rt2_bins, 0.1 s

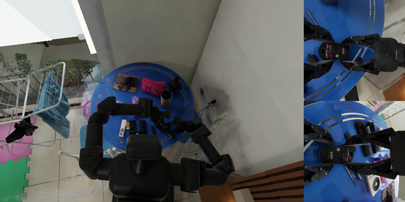R 415 -142 25, 12 71 -69, 99 -17 0, 57. L 422 -98 57, -5 -38 -93, -99 16 -1, 52. Camera -129 -42 1389, 49 2 -87, 9 -100 2

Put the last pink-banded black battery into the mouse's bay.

0 128 128 128 128 128 128 152 128 129 128 126 128 128 52
